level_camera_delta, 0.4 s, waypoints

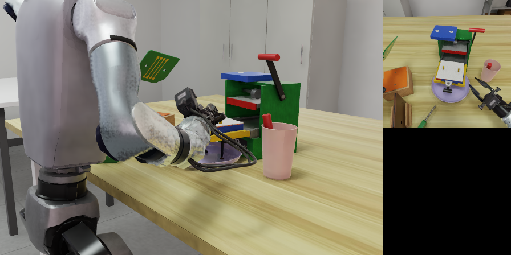R 32 150 803, 19 -9 98, -80 56 20, 28. L -165 94 1100, 69 23 69, -44 -63 65, 3. Camera 291, 0 22 97, 100 0 0

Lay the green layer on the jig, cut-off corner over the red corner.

R501485496518491553501 L531499462458508464497
